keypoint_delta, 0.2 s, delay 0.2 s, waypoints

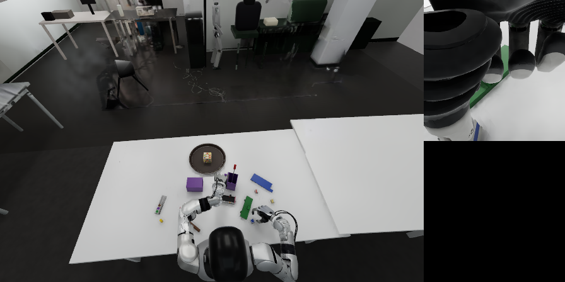R 227 1023 287, -46 87 -17, 35 1 -94, 32, tips -8 -78 132, -8 -123 131, 4 -79 86, 19 -84 84, 33 -87 74. L 46 938 446, 0 100 3, 18 -3 98, 54, tips -16 65 137, -17 132 134, -1 79 85, 14 83 83, 28 83 77. Camera 1062, -1 77 64, 100 2 0

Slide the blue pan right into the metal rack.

R499506495496499503500499494t500499500i500501500m500500500r500500500 L499500500502500505502500496t500500500i500499500
